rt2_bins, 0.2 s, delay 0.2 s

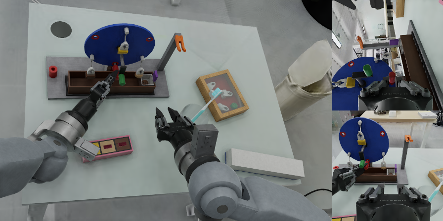R 499 -80 151, 81 3 -59, 4 -100 0, 30. L 634 20 87, 80 -60 -6, 0 10 -100, 15. Camera 161 195 880, 40 -33 -86, -13 -94 31

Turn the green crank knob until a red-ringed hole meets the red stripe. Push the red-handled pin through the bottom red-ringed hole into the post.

0 128 128 128 128 128 128 180 129 128 128 128 128 128 255
